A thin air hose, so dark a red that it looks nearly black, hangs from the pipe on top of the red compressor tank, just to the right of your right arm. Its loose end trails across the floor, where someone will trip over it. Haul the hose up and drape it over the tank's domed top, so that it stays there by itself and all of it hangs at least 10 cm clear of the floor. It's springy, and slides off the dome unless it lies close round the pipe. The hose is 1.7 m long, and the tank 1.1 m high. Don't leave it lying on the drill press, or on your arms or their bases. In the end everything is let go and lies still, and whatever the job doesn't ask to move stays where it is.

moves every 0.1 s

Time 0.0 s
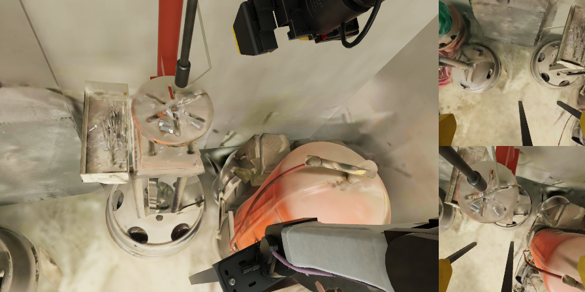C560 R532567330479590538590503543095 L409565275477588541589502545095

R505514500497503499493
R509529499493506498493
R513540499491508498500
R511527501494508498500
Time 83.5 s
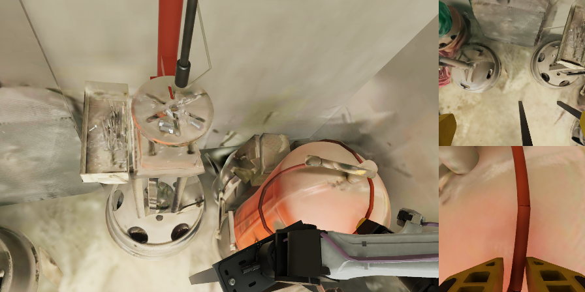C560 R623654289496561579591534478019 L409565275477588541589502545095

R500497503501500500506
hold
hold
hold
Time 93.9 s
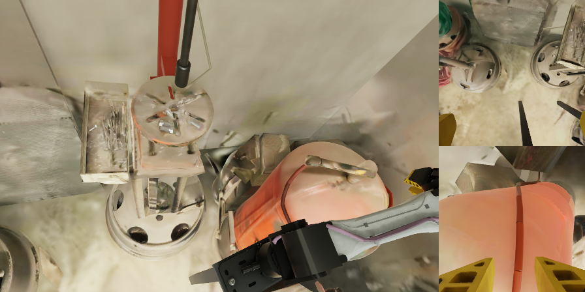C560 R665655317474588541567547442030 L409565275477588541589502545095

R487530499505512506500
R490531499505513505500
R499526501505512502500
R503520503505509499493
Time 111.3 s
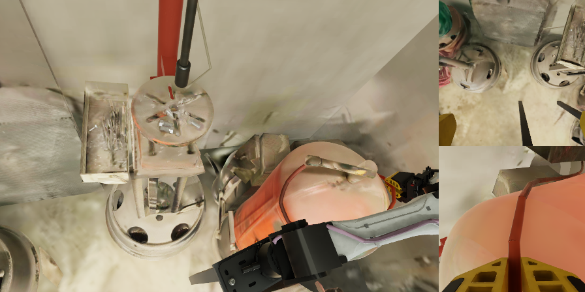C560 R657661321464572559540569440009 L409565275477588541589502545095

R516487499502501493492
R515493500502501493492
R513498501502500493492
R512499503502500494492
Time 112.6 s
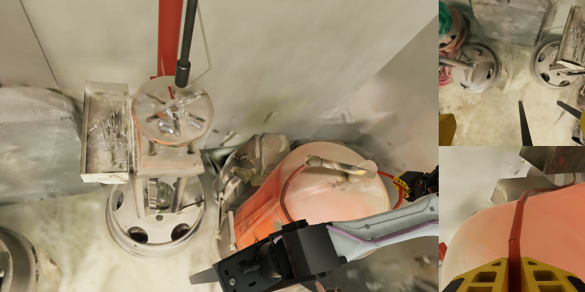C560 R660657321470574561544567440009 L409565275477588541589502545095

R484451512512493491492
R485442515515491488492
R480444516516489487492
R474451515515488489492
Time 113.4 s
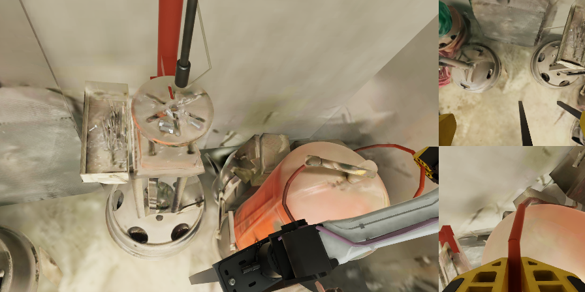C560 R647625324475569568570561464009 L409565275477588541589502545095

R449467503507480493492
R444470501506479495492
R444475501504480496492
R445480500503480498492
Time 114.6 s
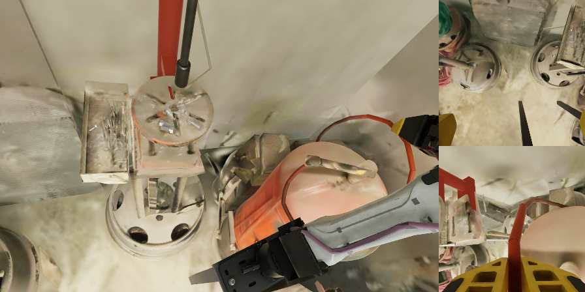C560 R611602324460569560588546506009 L409565275477588541589502545095

R448484497499487503492
R442480498499487503492
R441477498500487503492
R441477498500488504492
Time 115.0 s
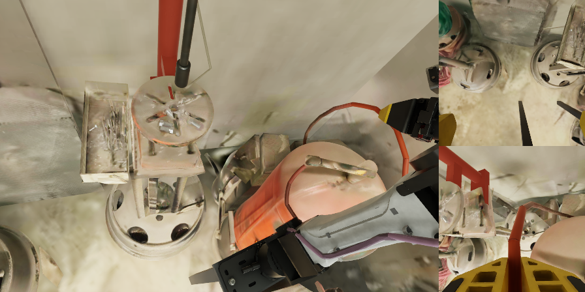C560 R596593325456570556589541518009 L409565275477588541589502545095

R442478498500488504492
R458488498498492506492
R474497497497496508492
R488505497496499509492
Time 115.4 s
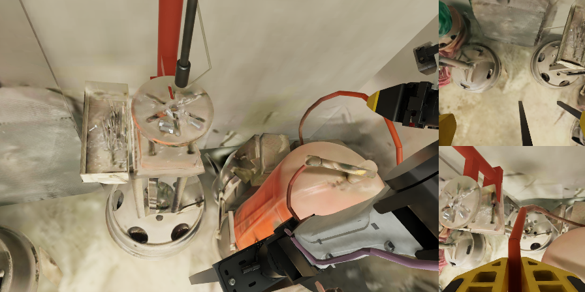C560 R586586325454570554589538527009 L409565275477588541589502545095

R492508498496500509492
R492508498496500508492
R493508498496500508492
R493507499497500508492
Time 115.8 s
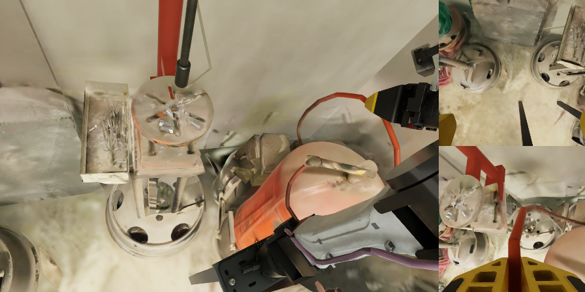C560 R585587325452570552588541526009 L409565275477588541589502545095

R495506500498500506492
R496503501499500504492
R498500501
R499499501
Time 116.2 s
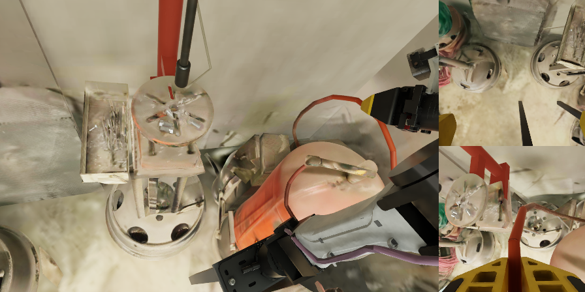C560 R584588325449569551586545525009 L409565275477588541589502545095

R499499501
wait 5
R510501513502507502492
R519503525503513504492
R521504526503514503492
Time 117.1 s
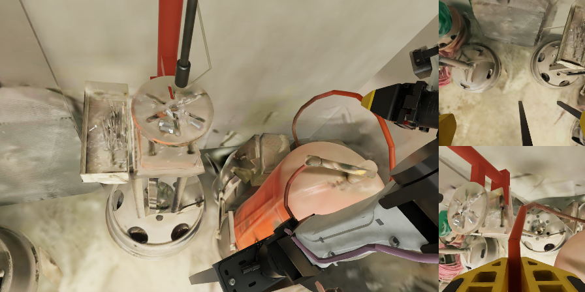C560 R586589328449567555585548520009 L409565275477588541589502545095

R527505531504516502492
R531505535505519501492
R529504531505517500492
R532505535505519501492
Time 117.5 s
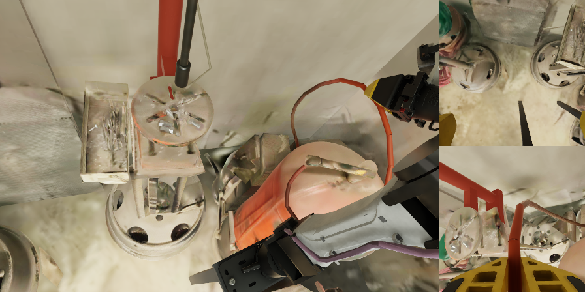C560 R591590336455563564585553507009 L409565275477588541589502545095

R537504538506521500492
R533504534505518499492
R536504537506518499492
R539503540507519499492
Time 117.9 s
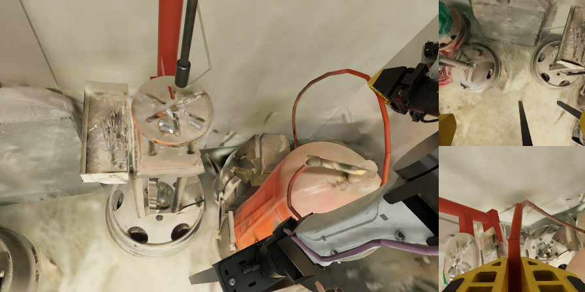C560 R597592344463560571581558494009 L409565275477588541589502545095

R536503536506517498492
R536503538507517497492
R538502541508517496492
R536502538508515495492
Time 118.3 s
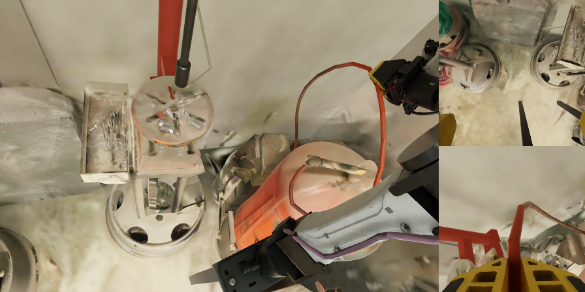C560 R602595354469555577576563485009 L409565275477588541589502545095

R539503540508515494492
R540503542509515494492
R539502540509514493492
R539502542510514493492
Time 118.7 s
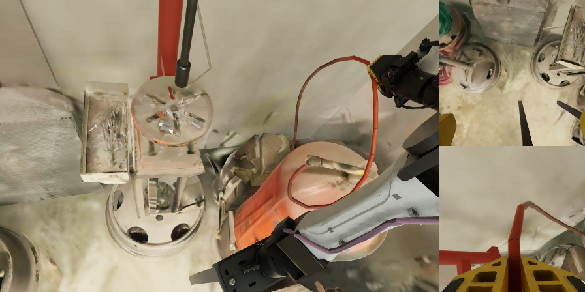C560 R608601364474552581571567480009 L409565275477588541589502545095

R540499545511514492492
R539494544512513491492
R539492547513512490492
R541486551515512489492
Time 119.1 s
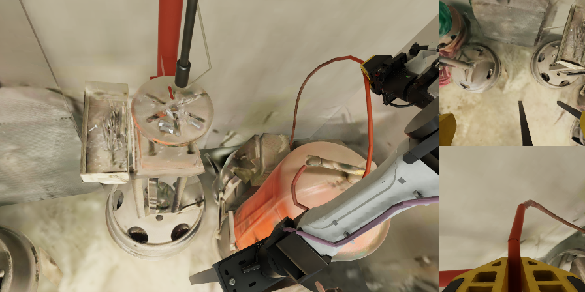C560 R612608373477549584566571476009 L409565275477588541589502545095

R539482549516511488492
R536482551517511488492
R534484553517511488492
R533483549516510487492
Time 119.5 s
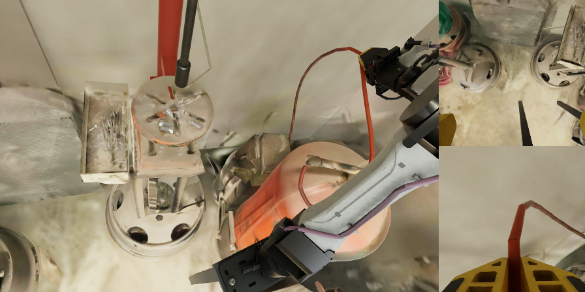C560 R616612385480544588563574478009 L409565275477588541589502545095

R529483550516509487492
R527483552516509487492
R526479549517508487492
R521479551517507486492
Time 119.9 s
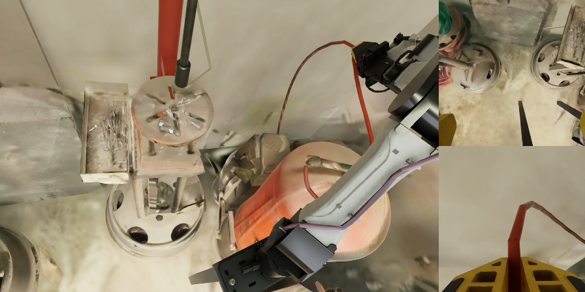C560 R617617396481540590562575480009 L409565275477588541589502545095

R518479552518507486492
R518476549518507486492
R510477548518505486492
R504477548518504487492
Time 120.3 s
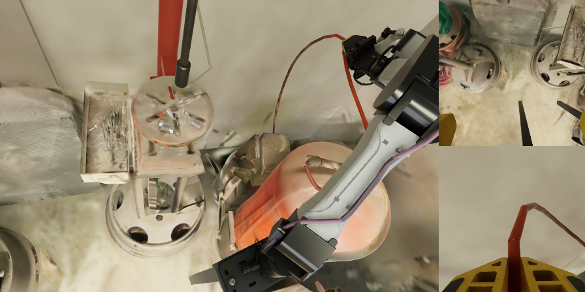C560 R615622407479536591563576484009 L409565275477588541589502545095

R507473540517505486492
R499473537517504486492
R493473534516504487492
R500470530516505487492
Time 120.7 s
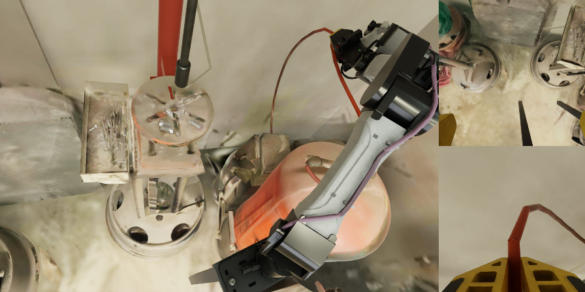C560 R608624415476534591564576489009 L409565275477588541589502545095

R492471528515504487492
R486470525515503487492
R489469523515503487492
R481471521515502487492
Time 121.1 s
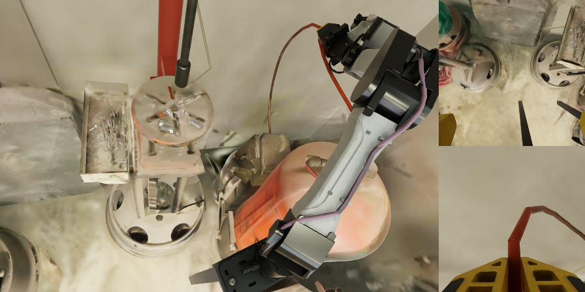C560 R600624418472534590566575493009 L409565275477588541589502545095

R480473518514502488492
R481472516514502488492
R492466516515504488492
R497461516516505487492
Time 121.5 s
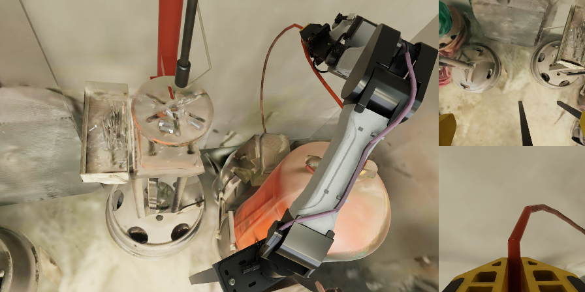C560 R589628419467536587566575494009 L409565275477588541589502545095

R501458516517505487492
R501457516517505487492
R500456516517505487492
R502454516517505487492
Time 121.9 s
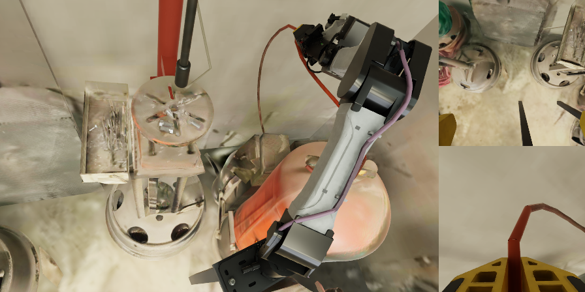C560 R584630419466537587566575495009 L409565275477588541589502545095

R504453516517505487492
R506450517518505488492
R506450516518505488492
R504450516518505488492
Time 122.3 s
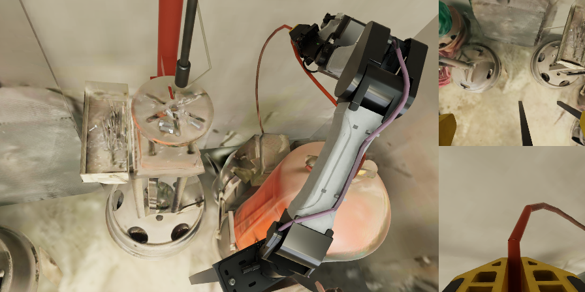C560 R582631420465537586567574495009 L409565275477588541589502545095

R506450516518505488492
R508449516518506488492
R512447516519506488492
R514447516519506488492
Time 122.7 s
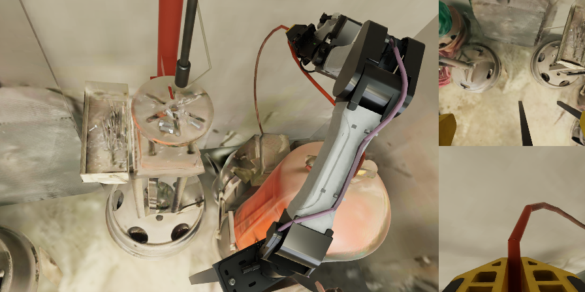C560 R580632420464538585567574495009 L409565275477588541589502545095

R514447516519506488492
R514447516519506488492
R513450515518506489492
R510459513516504491492
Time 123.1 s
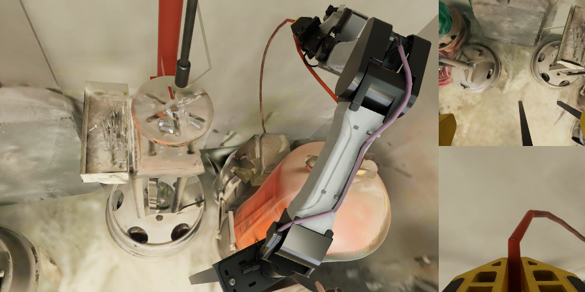C560 R582624422470533589571570498009 L409565275477588541589502545095

R506472510512503494492
R503485507508501496492
R502493505505501498492
R501496503503500499492
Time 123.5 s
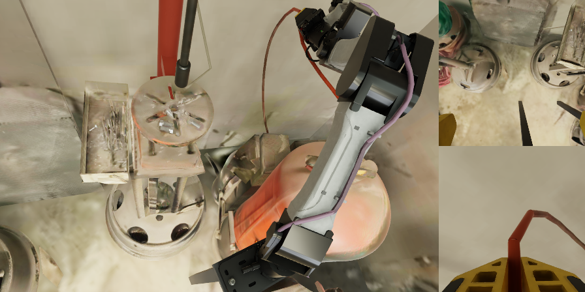C560 R583619423472528592574567502009 L409565275477588541589502545095

R501499502
hold
R500502501
R500503500
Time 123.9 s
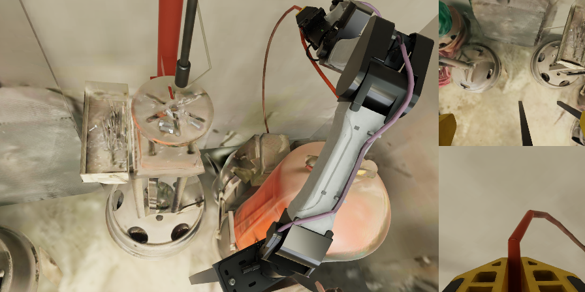C560 R583618424472526592575566503009 L409565275477588541589502545095

R501503500
R501503500
R501503501
R501503500
R501503500
R501504500
R500504500
R491490498498498499492
R482478495497496499492
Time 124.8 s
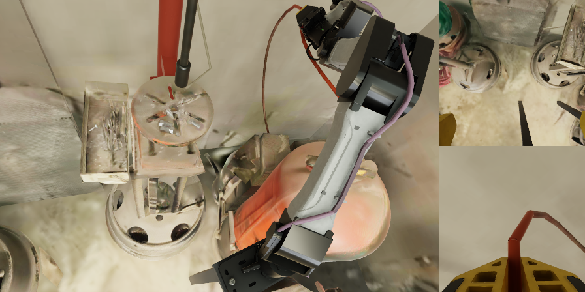C560 R583618424472527592575566503009 L409565275477588541589502545095

R474465492496494498492
R468450491496492497492
R467439490497492496492
R467437489498491496492
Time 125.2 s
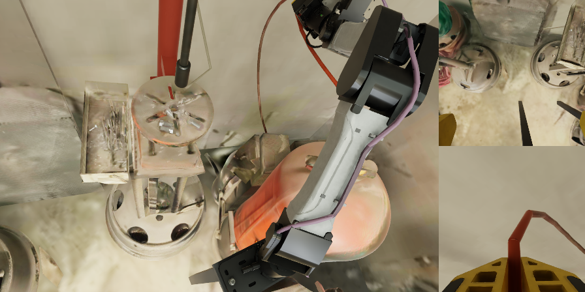C560 R575607423467531589576565505009 L409565275477588541589502545095

R467443488496492497492
R468452485494492497492
R469458484492492497492
R469460482491492498492
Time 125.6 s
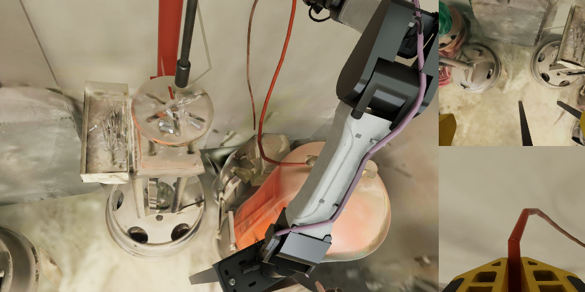C560 R565592422462534586578562510009 L409565275477588541589502545095

R479469484493494499492
R488478485495496500492
R496488487496498500492
R499493489497499500492
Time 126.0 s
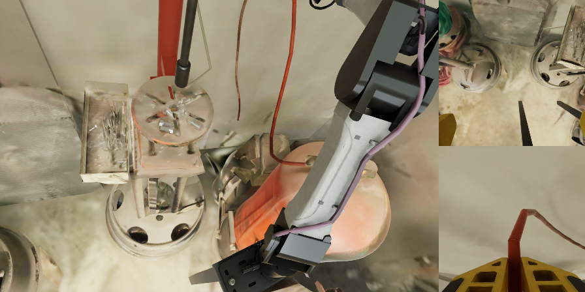C560 R561588421459538583578561511009 L409565275477588541589502545095

R499491490
R499489491
R500488492
R500490494
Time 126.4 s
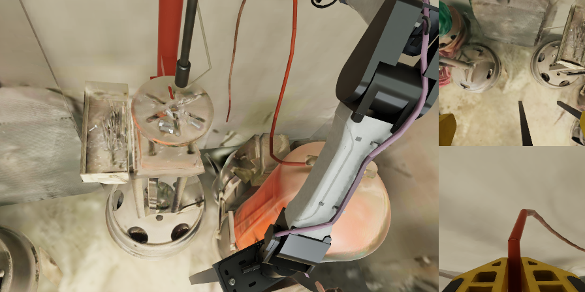C560 R561586419458538582578561511009 L409565275477588541589502545095

R500495496
R500502499
R500506500
R500507500
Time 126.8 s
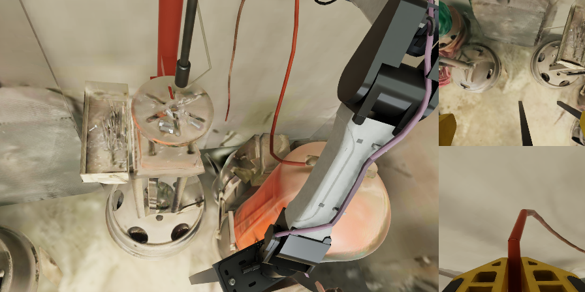C560 R560584419458538583578561512009 L409565275477588541589502545095

R501507500
R501506500
R500506500
R500505501
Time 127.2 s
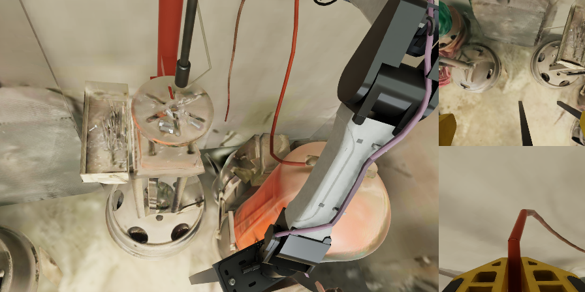C560 R560584418458538582578561512009 L409565275477588541589502545095

R500504501
R501503501
R500503501
R497515493496501498492
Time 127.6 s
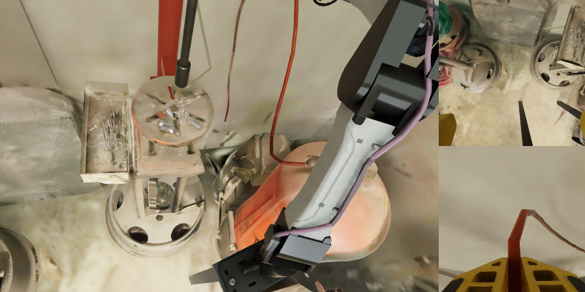C560 R560585418458539582578561511009 L409565275477588541589502545095

R494528485493502495492
R495530483492502494492
R493524482494503492492
R491517481495503490492
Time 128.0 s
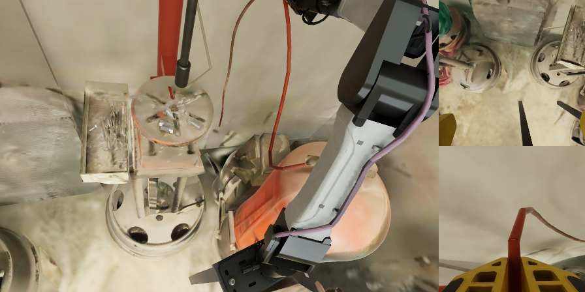C560 R559599412460550577580559503009 L409565275477588541589502545095

R492512482496502491492
R493515483496503490492
R495522481494503490492
R496522482494503491492
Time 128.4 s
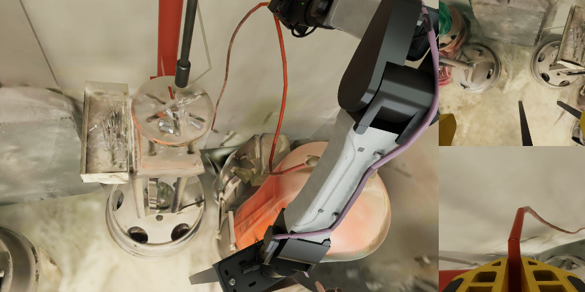C560 R555607406464558573585553499009 L409565275477588541589502545095

R495524482493503490492
R495525481493504490492
R496521482494504491492
R496524481493503491492
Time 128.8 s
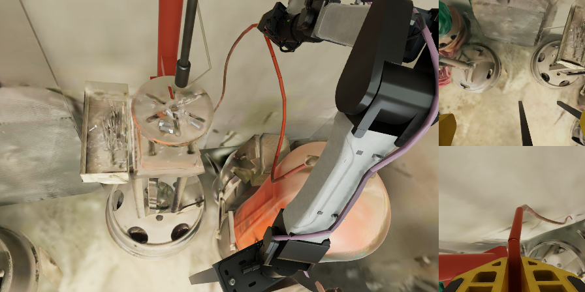C560 R552617399470567568588547494009 L409565275477588541589502545095

R497526481493503490492
R498523483493503491492
R497526482492502490492
R498528481491502490492
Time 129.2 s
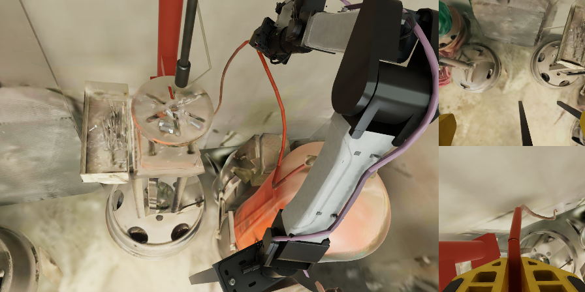C560 R550626394474574563591540491009 L409565275477588541589502545095

R499528481491502491492
R499533478489501491492
R500535479488501491492
R500538478487500491492
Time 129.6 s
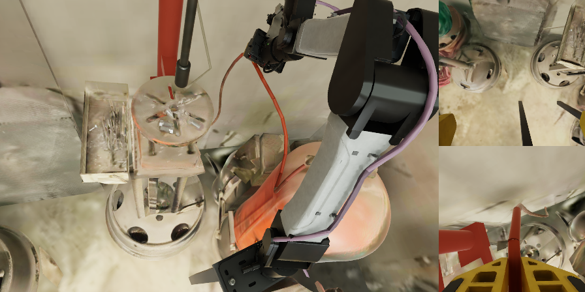C560 R548631390479578558594533490009 L409565275477588541589502545095

R501534481488501493492
R502537480487501494492
R503539479487501494492
R502539478486501494492
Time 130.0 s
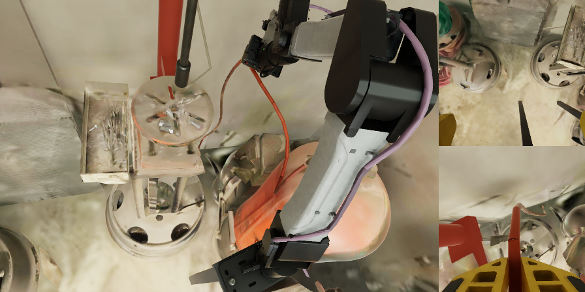C560 R548636388482581555595529489009 L409565275477588541589502545095

R501538478487500494492
R501534480488501495492
R502532480488501496492
R502531481488501496492
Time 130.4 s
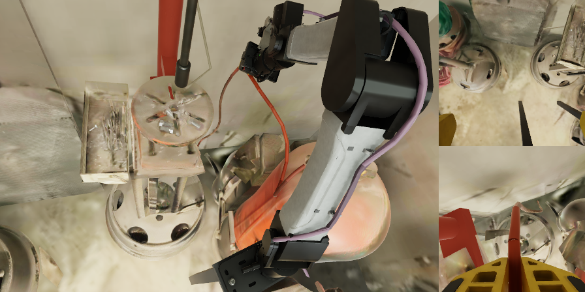C560 R547640386483584552596526489009 L409565275477588541589502545095

R502531481488501496492
R502532480488501495492
R502529481489501496492
R502526482489501496492
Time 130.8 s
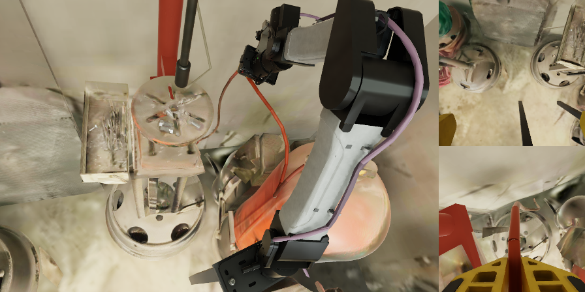C560 R547642385484585550596524489009 L409565275477588541589502545095

R503524483490501497492
R503524484490502497492
R503523484490502497492
R503523484490502497492
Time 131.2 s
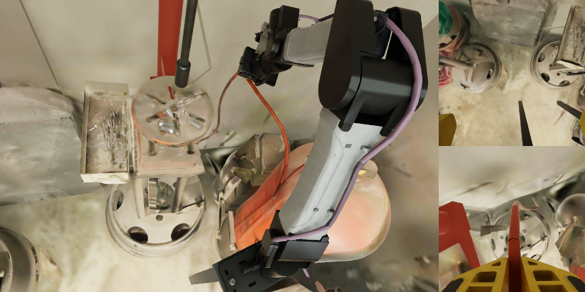C560 R547644384485586548597523489009 L409565275477588541589502545095

R502520486491501498492
R501512490494501499492
R501505494497501499492
R501501498
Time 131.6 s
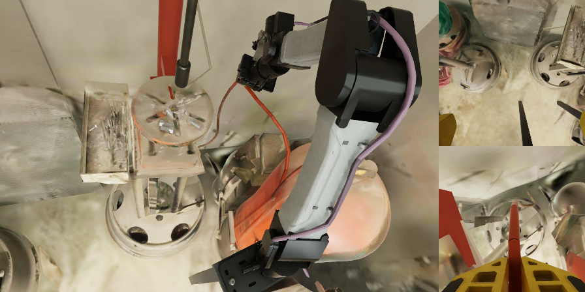C560 R548648381487589543597521487009 L409565275477588541589502545095

hold
hold
hold
hold
